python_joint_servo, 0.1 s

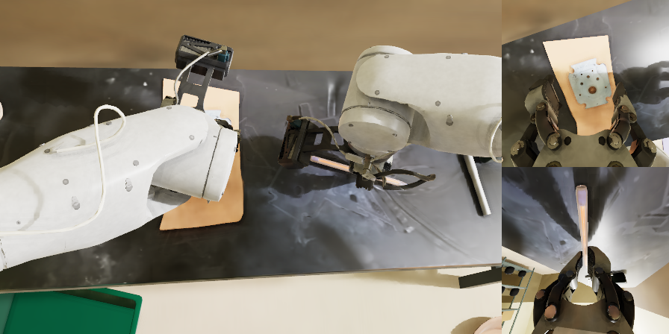R joints 22 -81 -35 -87 14 -1 75, 376 -82 24, -7 -24 -97, 95 -31 0, 8. L joints -1 -37 12 -115 -5 46 -37, 441 164 44, 46 -13 -88, -26 -96 1, 89. Camera 142 212 844, 28 -14 -95, -5 -99 13
right.servo_j([0.378, -1.410, -0.604, -1.511, 0.249, -0.014, 1.317])
right.gripper.move(0.008)
left.servo_j([-0.011, -0.645, 0.212, -2.013, -0.092, 0.797, -0.653])
left.gripper.move(0.089)

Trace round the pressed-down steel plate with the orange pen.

right.servo_j([0.393, -1.464, -0.670, -1.483, 0.301, -0.025, 1.277])
right.gripper.move(0.000)
left.servo_j([-0.043, -0.766, 0.251, -1.951, -0.331, 0.999, -0.546])
left.gripper.move(0.095)
